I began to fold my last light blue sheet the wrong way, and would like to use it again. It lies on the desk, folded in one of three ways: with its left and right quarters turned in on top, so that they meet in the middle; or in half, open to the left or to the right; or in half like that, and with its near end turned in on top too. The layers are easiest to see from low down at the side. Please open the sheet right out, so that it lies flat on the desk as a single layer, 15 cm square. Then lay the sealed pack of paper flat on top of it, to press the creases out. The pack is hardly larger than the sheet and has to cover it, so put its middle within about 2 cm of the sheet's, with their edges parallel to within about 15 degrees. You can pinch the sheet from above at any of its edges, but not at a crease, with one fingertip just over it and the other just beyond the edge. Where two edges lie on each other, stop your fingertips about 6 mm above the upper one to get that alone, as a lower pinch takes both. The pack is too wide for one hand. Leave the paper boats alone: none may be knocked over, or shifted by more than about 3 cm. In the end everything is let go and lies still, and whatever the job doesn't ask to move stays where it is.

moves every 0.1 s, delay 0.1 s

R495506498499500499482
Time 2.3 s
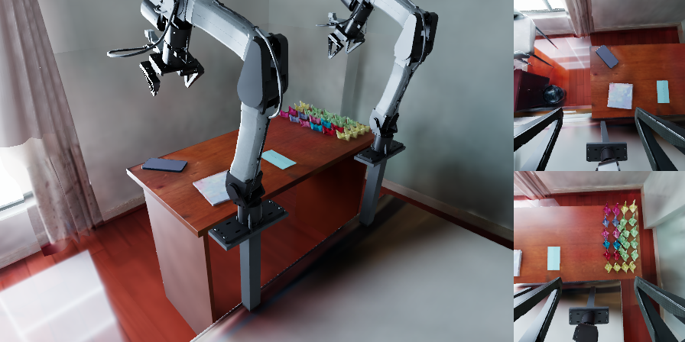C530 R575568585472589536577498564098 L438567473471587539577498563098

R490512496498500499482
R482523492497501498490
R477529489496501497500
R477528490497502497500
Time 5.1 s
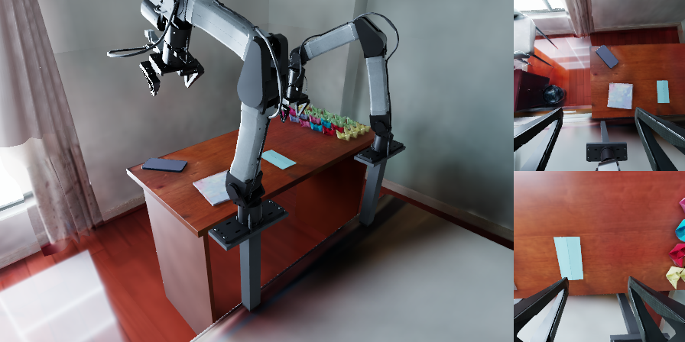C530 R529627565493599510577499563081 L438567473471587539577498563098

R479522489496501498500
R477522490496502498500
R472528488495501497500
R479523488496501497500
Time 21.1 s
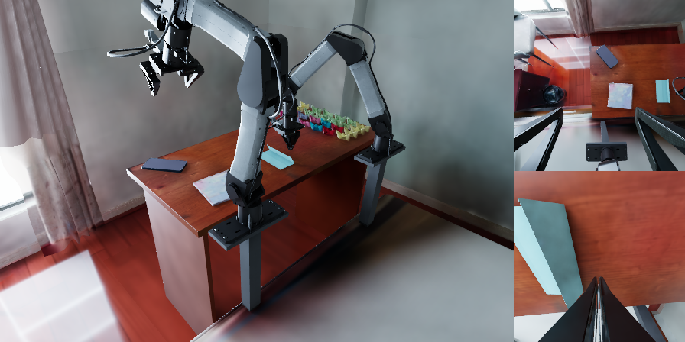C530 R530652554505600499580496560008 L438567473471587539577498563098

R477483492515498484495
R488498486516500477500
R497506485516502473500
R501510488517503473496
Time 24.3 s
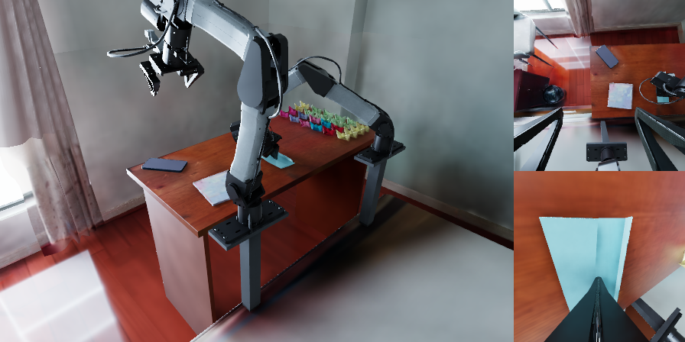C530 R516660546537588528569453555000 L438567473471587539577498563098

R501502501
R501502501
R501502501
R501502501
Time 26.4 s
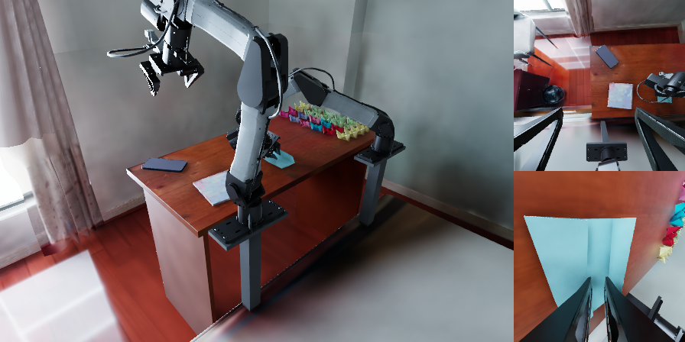C530 R518659547549578539561438549019 L438567473471587539577498564098

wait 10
R503500501495501504509
R504498502493501507509
R505499503489501512515
R503501502485501514510
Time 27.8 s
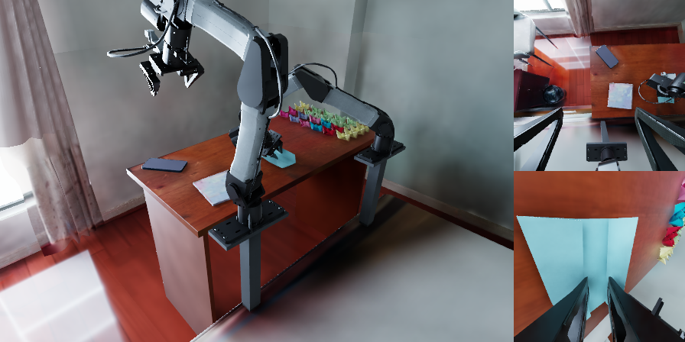C530 R519658548547579539562439549027 L438567473471587539577498564098

R500503501482501518513
R497504499481500520509
R494505498481499521511
R493506498481498521507
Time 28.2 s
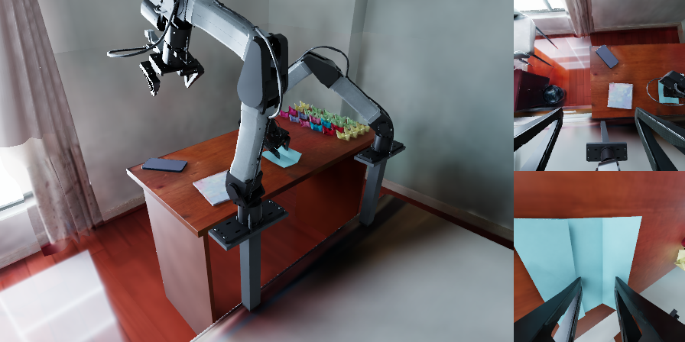C530 R523658551534590527572456554046 L438567473471587539577498564098

R492506497481497521508
R491507496481497522505
R490507496482497521505
R489507495483496521500
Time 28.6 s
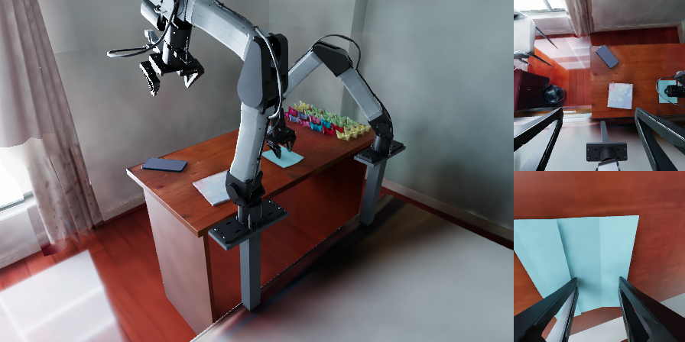C530 R525659552517598512579479558055 L438567473471587539577498564098

R489505495488496515500
R488503494492496511500
R488502494496496507500
R489501494497496506500
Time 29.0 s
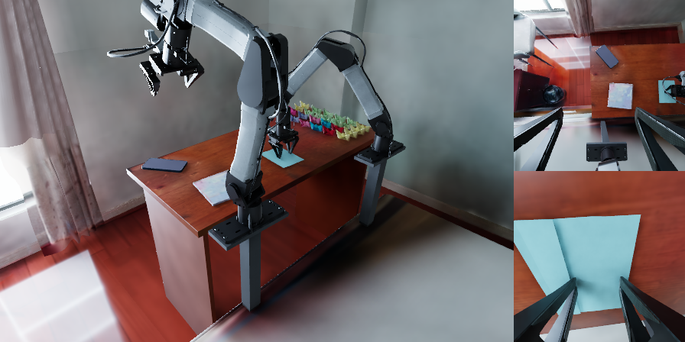C530 R525660552506600501581494559057 L438567473471587539577498564098

R490501494497496505500
R490501494497496505500
R490501494497496505500
R490501494498496505500
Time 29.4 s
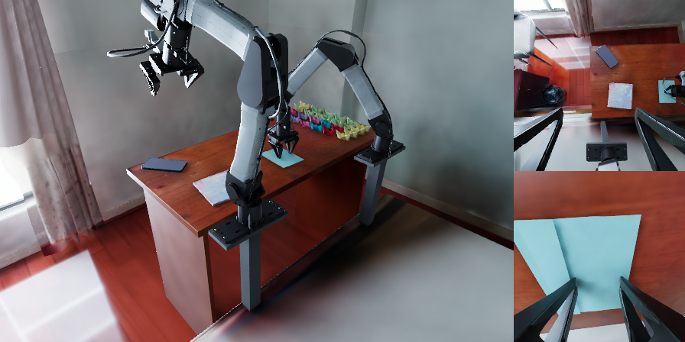C530 R525660552506600501580495559057 L438567473471587539577498564098

R490501494498496505500
R490501494498496505500
R490501494498496505500
R490501494498496505500
R490501494498496504500
R490501494498496504500
R490501494498496504500
R490501494498496504500
R494498497498496504500
R497495500499496503500
R494486497498496504495
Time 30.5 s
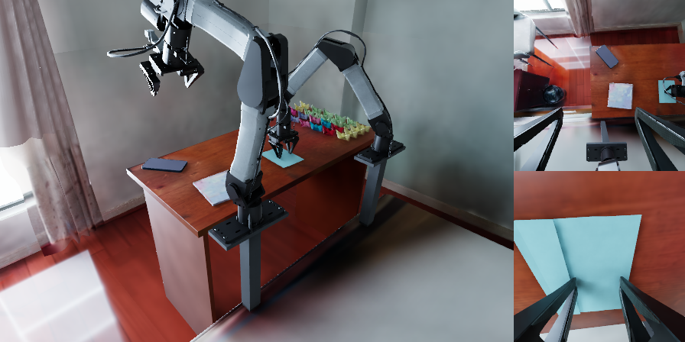C530 R525660552505600501580495560057 L438567473471587539577498564098

R491477495498497505495
R484477490498497504494
R480477486499497504494
R475477484499498504494
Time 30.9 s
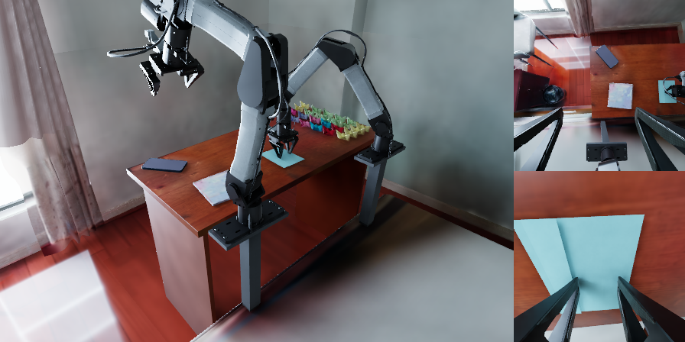C530 R525660552505600500580496560052 L438567473471587539577498564098

R475483484499498505494
R479490486499498504494
R484496488498499503494
R486496490498499502494
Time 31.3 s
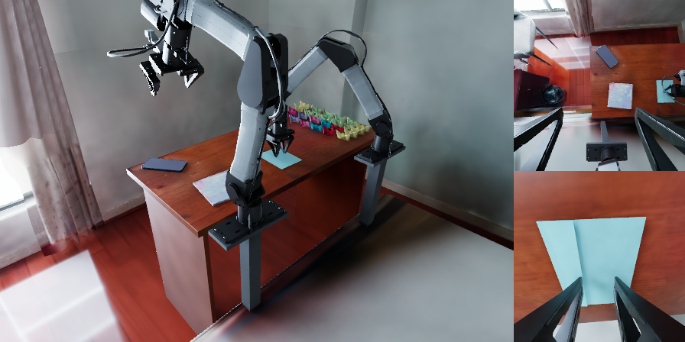C530 R520658549504600501579496561042 L438567473471587539577498564098

R485495492498498503494
R485494493499498504494
R486496493499498505494
R486497493499498505494
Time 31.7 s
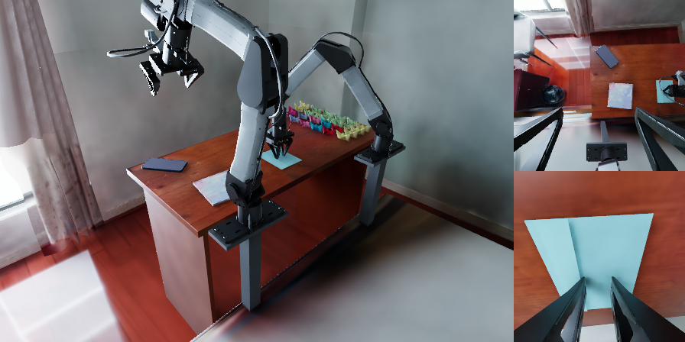C530 R520660549506600500580495560034 L438567473471587539577498564098

R486496493499498505494
R487495493499498505494
R488495494499498504494
R488495494499498504500
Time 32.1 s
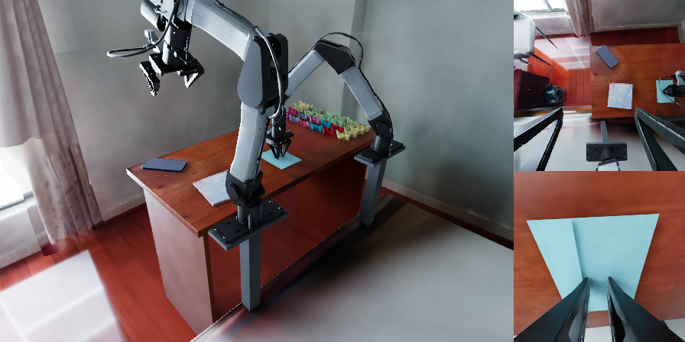C530 R520660548505600500580496560025 L438567473471587539577498564098

R489495494498498504500
R490494494498498504500
R490494494498498504500
R490495495498498503500
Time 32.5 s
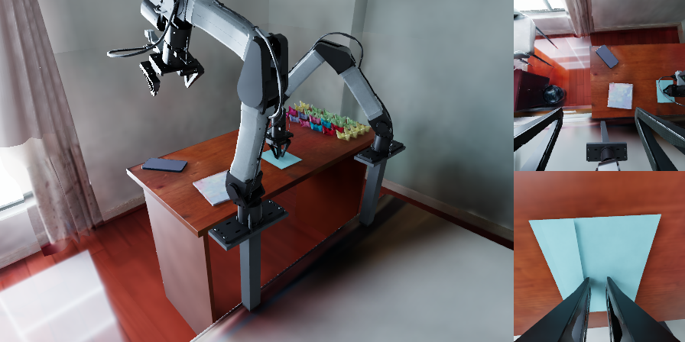C530 R519660548504600501580496560023 L438567473471587539577498564098

R490495496499498503500
R492495497499499503500
R497497499
R500498501
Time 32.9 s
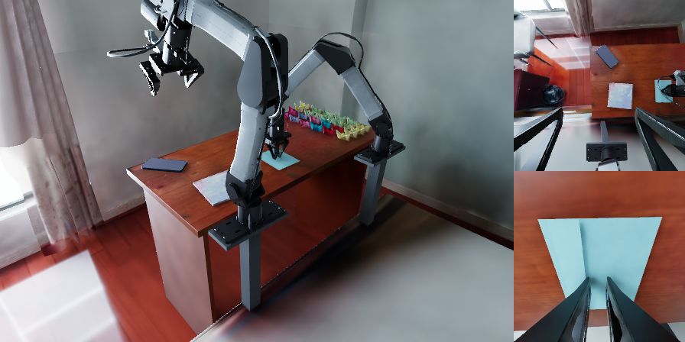C530 R517659547502600499579499562023 L438567473471587539577498564098

R501498502
R501498502
R501498502
R501498502
R501498501
R501498501
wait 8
R501493500
R501487500
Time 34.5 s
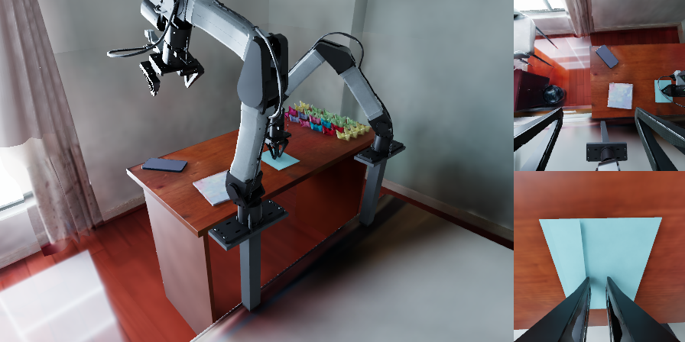C530 R517659546501600499579500562023 L438567473471587539577498564098

R496487496
R491489493
R488493493
R489499492
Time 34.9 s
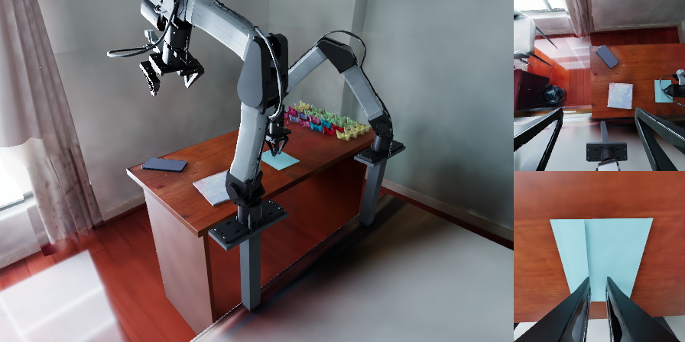C530 R515655546501600499578500562023 L438567473471587539577498564098

R493506493
R495511494
R496512496500502497500
R498516497500502497500
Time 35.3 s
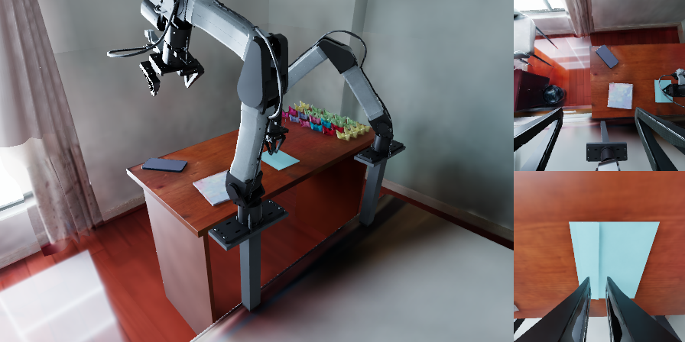C530 R513653544499600499578501563023 L438567473471587539577498564098

R501520497500502497500
R502522498500502497500
R501521498500501497500
R502520498500501497500
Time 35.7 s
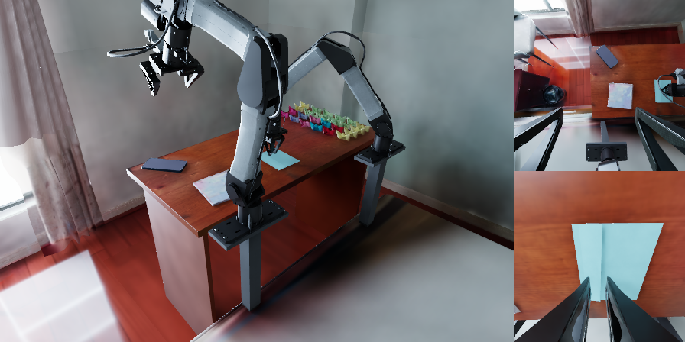C530 R512654544499600499578501562023 L438567473471587539577498564098

R502518498500501497500
R502516498500501497500
R502516498500501497500
R502516498500501497500
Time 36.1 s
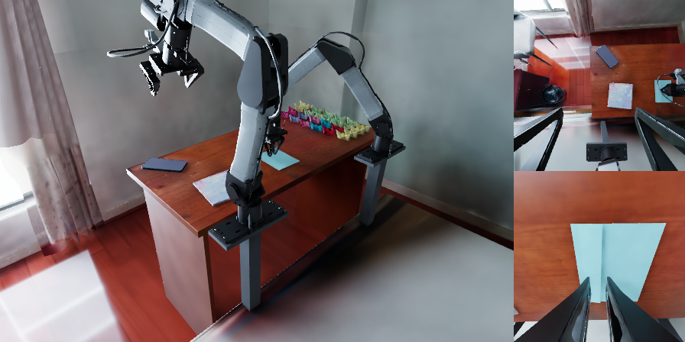C530 R512655544499600499578501562023 L438567473471587539577498564098

R502514498
R500507499
R498501500
R498499501
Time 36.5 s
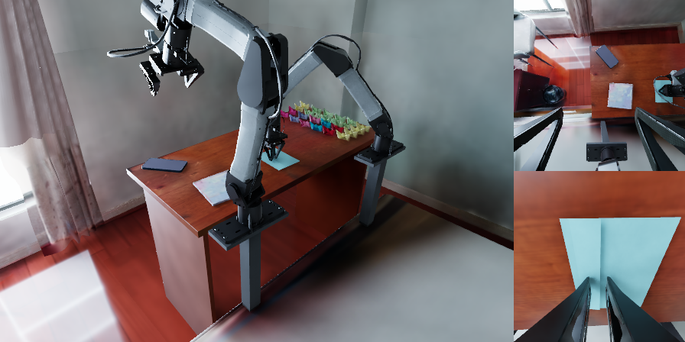C530 R513659543502600499578499562023 L438567473471587539577498564098

hold
hold
R499499500500500500495
R499499500500500500495
R499499500500500500494
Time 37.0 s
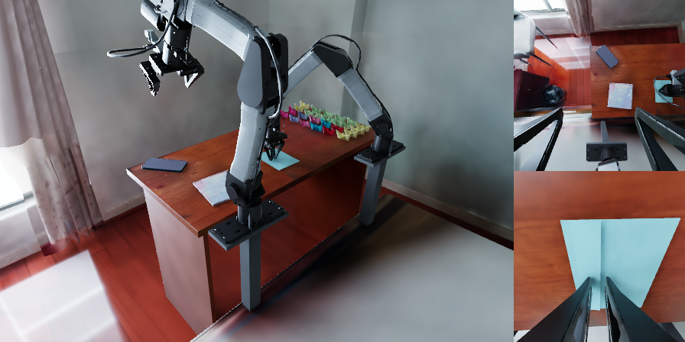C530 R513659544502600499579499562020 L438567473471587539577498564098

R499499500500500500494
R500499500500500500494
R500500500500500500495
R501500500500500500495
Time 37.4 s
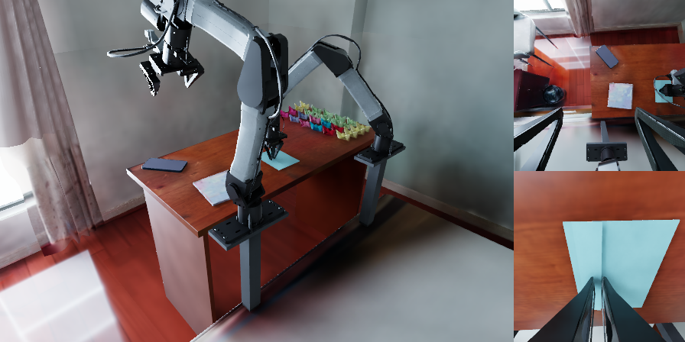C530 R512659544501600499579499562012 L438567473471587539577498564098

R501500500500500500495
R501500500500500500495
R501500500500500500495
R501500500500500500495
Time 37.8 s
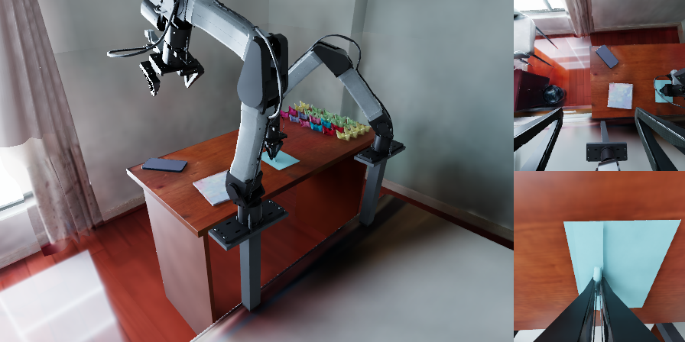C530 R512659544501600499579499562008 L438567473471587539577498564098

R501500500500500500507
hold
hold
hold
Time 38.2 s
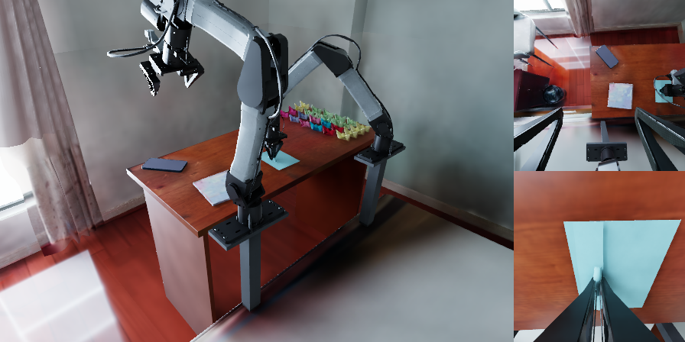C530 R512659544501600499579499562008 L438567473471587539577498564098

R500493499
R499486498
R497480497
R494474495
R488471493
R485471491
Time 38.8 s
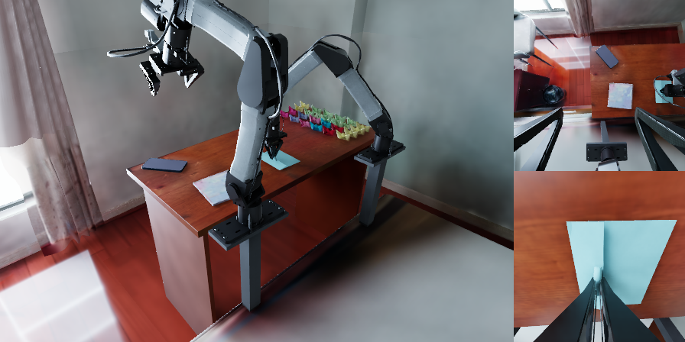C530 R512657543503600499579498562008 L438567473471587539577498564098

R485476490
R487482490
R491488491
R496493494
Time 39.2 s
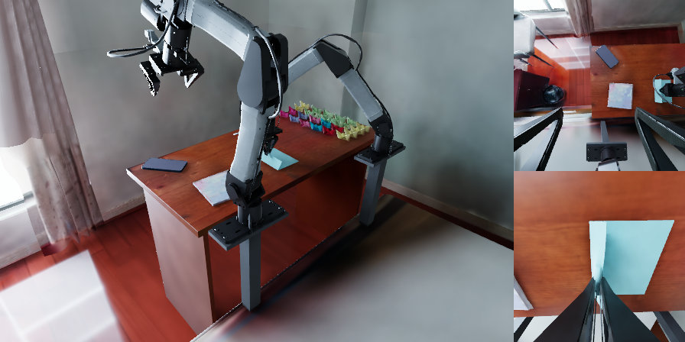C530 R507651540500600500578500562008 L438567473471587539577498564098

R497499495
R497502496
R495504495
R494505494
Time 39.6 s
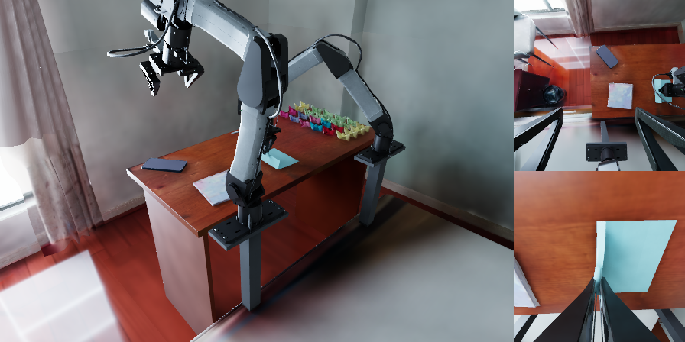C530 R505650538500600500579500562008 L438567473471587539577498564098

R495504494
R497503496
R499501498
hold
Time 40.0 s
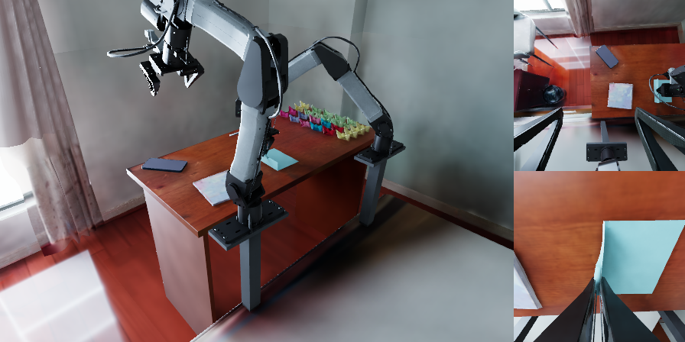C530 R503651537500600500579500562008 L438567473471587539577498564098

hold
hold
R496504496
R492507493
R489509490
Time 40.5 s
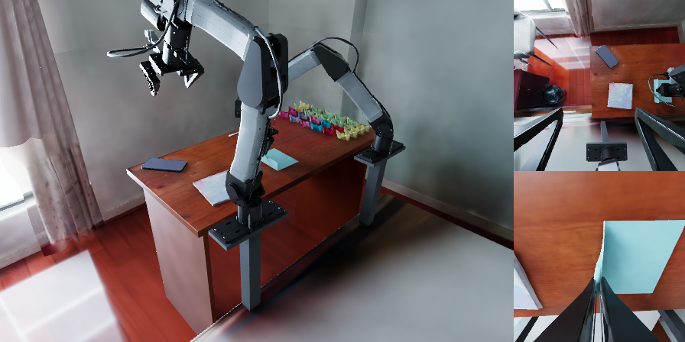C530 R503651536501600500579500562008 L438567473471587539577498564098

R488512489
R493510493
R494508495
R494506495
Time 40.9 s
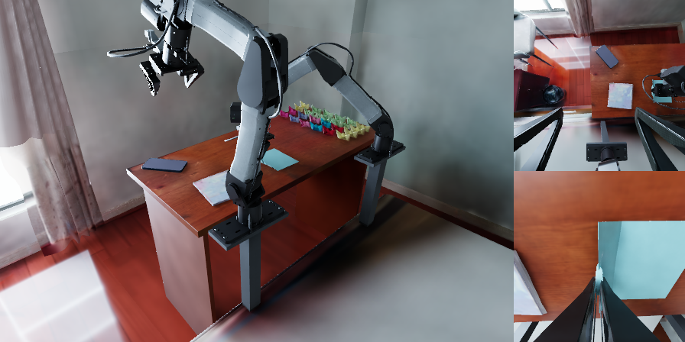C530 R499655533501600500578499562008 L438567473471587539577498564098

R493505495
R495505496
R497506497
R496506497
